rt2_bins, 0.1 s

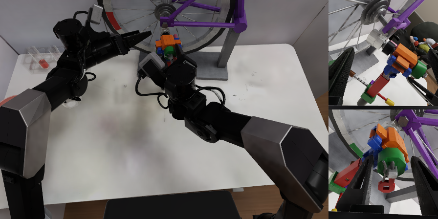R 459 -46 247, 98 8 -16, 17 -69 70, 46. L 524 35 263, 47 -88 -3, -68 -38 63, 98. Camera 87 -3 696, 42 -3 -91, -7 -100 0

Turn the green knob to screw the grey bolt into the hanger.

0 128 128 128 128 128 128 147 128 128 128 128 128 128 0
